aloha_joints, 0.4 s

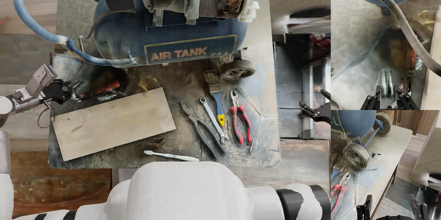R joints -40 16 62 -117 9 23 72, 263 -448 160, 77 31 -56, 37 -93 0, 70. L joints 8 50 -2 -92 -9 17 -63, 404 308 49, 37 -61 -71, -86 -52 0, 25. Camera 104 15 1100, 18 -2 -98, -10 -99 0
[0.141, 0.864, -0.040, -1.612, -0.164, 0.296, -1.104, 0.36, -0.699, 0.277, 1.085, -2.050, 0.165, 0.410, 1.265, 1.00]

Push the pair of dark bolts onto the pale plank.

[0.434, 0.924, -0.217, -1.730, -0.252, 0.233, -1.055, 0.00, -0.699, 0.277, 1.085, -2.050, 0.165, 0.410, 1.265, 1.00]
